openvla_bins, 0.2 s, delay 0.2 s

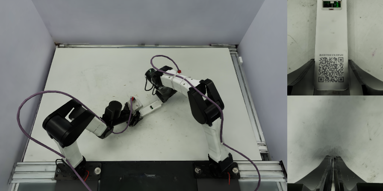R 115 22 1061, 36 28 89, 53 72 -44, 0. L -22 98 1018, 78 -21 59, 53 72 -44, 36. Camera 945, -1 -51 -86

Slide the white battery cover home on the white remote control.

122 131 126 128 128 128 0 128 128 128 128 128 128 0
